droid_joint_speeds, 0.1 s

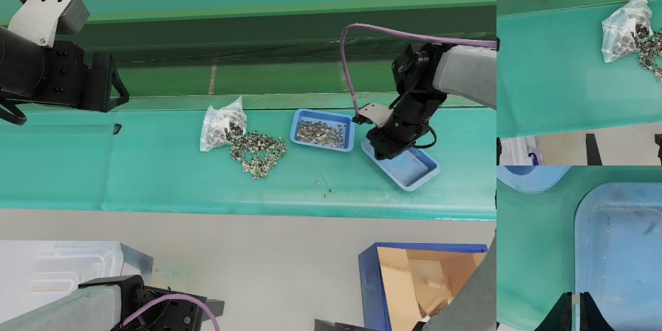R joints 2 120 88 -59 0 -38, 386 -214 52, -2 0 -100, 65 -76 -1, 4. L joints 14 73 91 -79 5 12, 271 281 317, 48 3 -88, 1 -100 -2, 90. Camera 57 0 559, 46 14 -88, 16 -98 -8

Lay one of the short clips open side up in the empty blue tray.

[-0.30, 0.24, 0.18, 0.03, 0.02, -1.50, 0.99, 0.00, 0.00, 0.00, 0.00, 0.00, 0.00, 0.00]
